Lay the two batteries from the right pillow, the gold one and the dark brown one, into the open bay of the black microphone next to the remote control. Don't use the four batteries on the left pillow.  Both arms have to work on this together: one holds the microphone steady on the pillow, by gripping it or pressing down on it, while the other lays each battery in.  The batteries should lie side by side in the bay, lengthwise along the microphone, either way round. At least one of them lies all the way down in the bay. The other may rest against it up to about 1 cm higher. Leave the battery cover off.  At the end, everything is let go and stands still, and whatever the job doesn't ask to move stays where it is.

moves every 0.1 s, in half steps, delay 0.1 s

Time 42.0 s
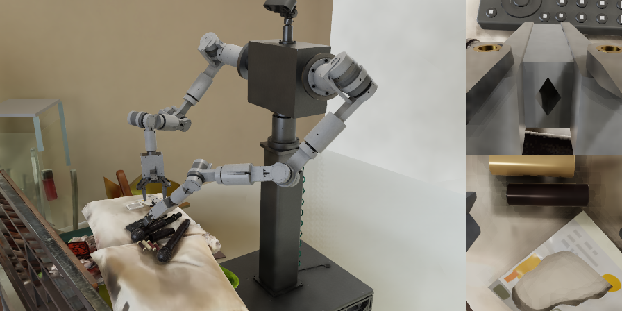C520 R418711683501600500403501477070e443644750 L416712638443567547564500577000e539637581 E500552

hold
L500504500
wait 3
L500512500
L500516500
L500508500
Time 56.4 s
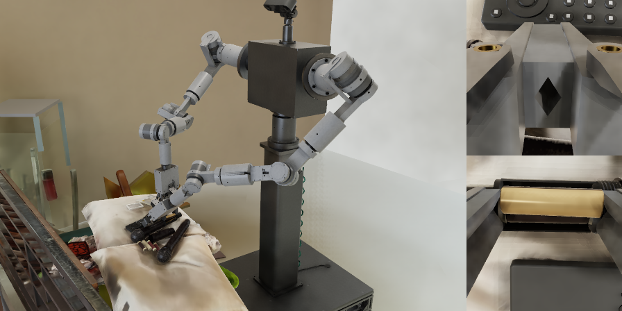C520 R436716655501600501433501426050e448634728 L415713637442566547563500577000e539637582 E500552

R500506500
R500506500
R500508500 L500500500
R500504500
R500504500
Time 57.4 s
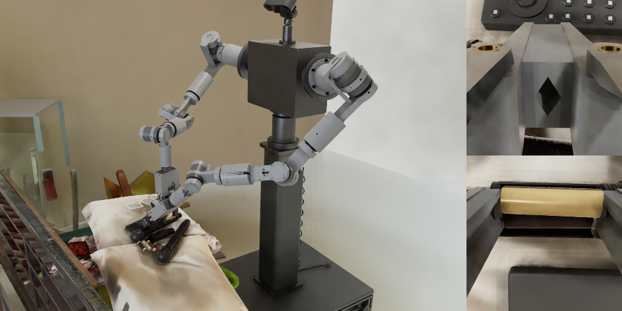C520 R436718655501600501433501426050e449635728 L415714637442566547563500577000e539637582 E500552

hold
hold
R500502500500500500514
R500502500500500500508
R500500500500500500506
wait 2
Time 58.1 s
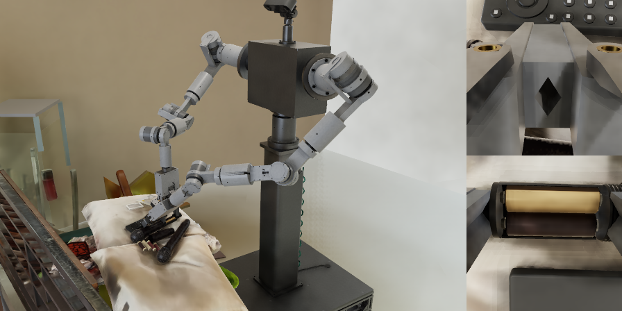C520 R436718655501600501433501426059e449635728 L415714637442566547563500577000e539637582 E500552

hold
R500488500 L500500500
R500474500
R503456499500500500513 L503500499
R503444499500500500513
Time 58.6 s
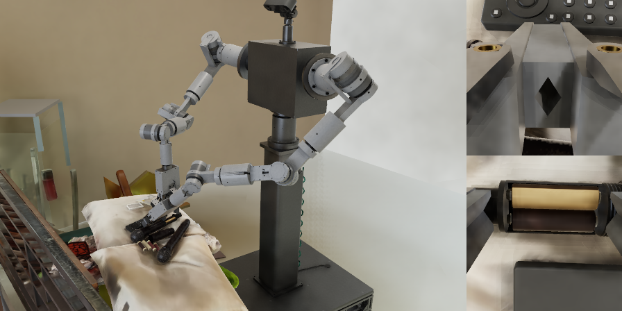C520 R437713655500600501434501425061e448634728 L415713637442566547563500577000e539637582 E500552

R501456498500500500514 L500502500
R500474500500500500507
R500488500
hold
hold
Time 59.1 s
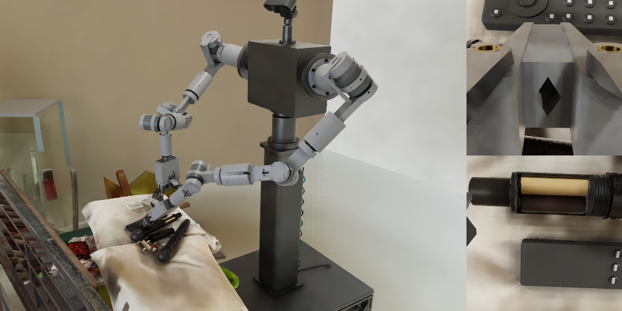C520 R437706655500600501434501425073e447633727 L415713637442566547563500577000e539637581 E500552

hold
R500498500 L500488500
R500496500 L500474500
R500488500 L505458496499500502514
R500482500 L510448492499500502507
R500474500 L517456484500500500519
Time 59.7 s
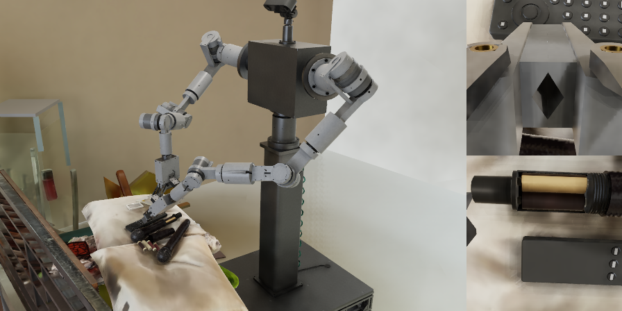C520 R437704655500600501434501425073e446632727 L416706636442567547563500578007e541638577 E500552

R500470500 L520464479500500500513
R501470498 L522466479500500500526e520502459
R500470500 L525468475500500500519e522502460
R498474499 L527468474499502502528
R498478499 L526470476500500500519
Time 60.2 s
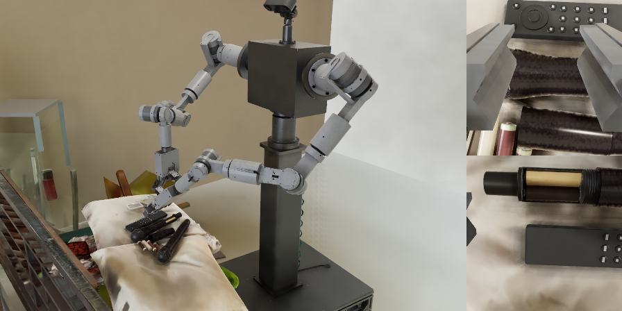C520 R437696655500600501434501425073e445630725 L423697631442567547564501577039e546638569 E500552

R500482500 L526470473500500500528
R500486500 L527468474500500500519
R500490500 L520478482500500500519
R500494500 L513486487499500502510
L507492492500500500506
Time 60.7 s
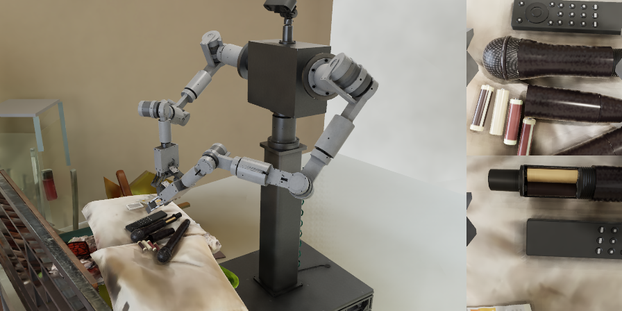C520 R437693655500600501434501425073e445629725 L429690625442567547564501577071e551639563 E500552

hold
hold
hold
hold
hold
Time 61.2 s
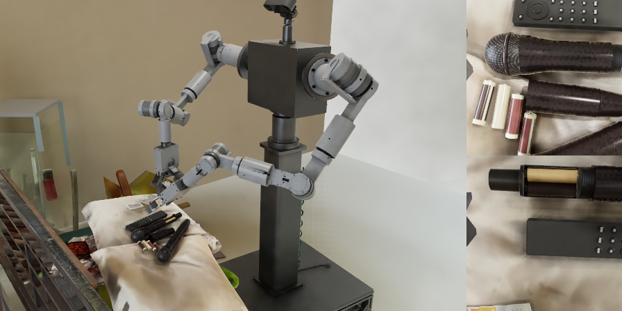C520 R437692655500600501434501425073e444629724 L429690625443567547564501577072e552639562 E500552

hold
hold
hold
hold
hold
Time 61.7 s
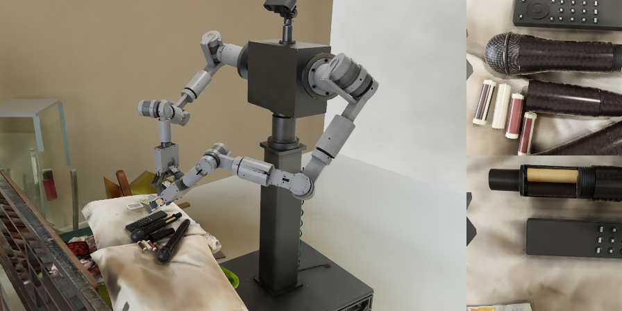C520 R437692655500600501434501425073e444629724 L429690625443567547564501577072e552639562 E500552

hold
hold
hold
hold
hold
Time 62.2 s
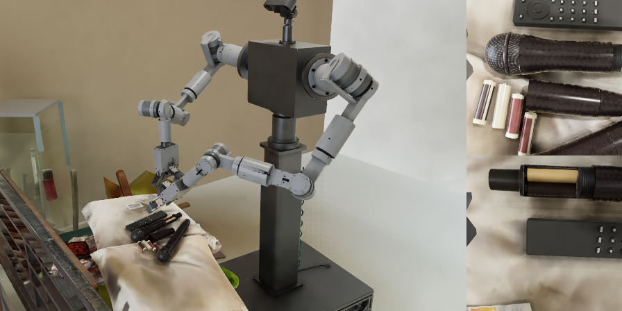C520 R437692655500600501434501425073e444629724 L429690625443567547564501577072e552639562 E500552

done
